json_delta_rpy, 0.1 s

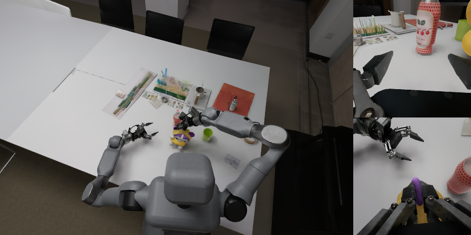R 483 71 202, 11 65 -75, 95 -30 -12, 12. L 534 224 87, 57 -81 -14, -82 -57 0, 87. Camera -130 38 1289, 54 2 -84, 8 -100 2

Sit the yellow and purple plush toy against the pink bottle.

{"right": {"position": {"x": 0.6, "y": 6.3, "z": -0.3}, "rotation": {"roll": -0.5, "pitch": 0.0, "yaw": 0.9}, "grip": 0.00}}
